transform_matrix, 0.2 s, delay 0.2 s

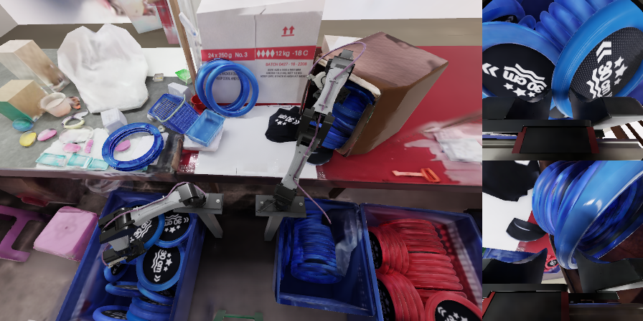R 385 -418 240, 34 -22 -92, 53 -76 38, 61. L -172 573 -345, 6 24 -97, 81 55 18, 38. Camera -308 -52 866, 53 6 -85, 5 -100 -4
right matrix: 0.775 0.535 0.337 0.385 0.617 -0.756 -0.219 -0.418 0.137 0.378 -0.916 0.240; gripper: 0.061
left matrix: -0.578 0.814 0.055 -0.172 0.799 0.552 0.239 0.573 0.164 0.182 -0.970 -0.345; gripper: 0.038

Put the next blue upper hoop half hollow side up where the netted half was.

right matrix: 0.775 0.534 0.338 0.386 0.617 -0.756 -0.219 -0.420 0.139 0.378 -0.915 0.243; gripper: 0.060
left gripper: 0.070
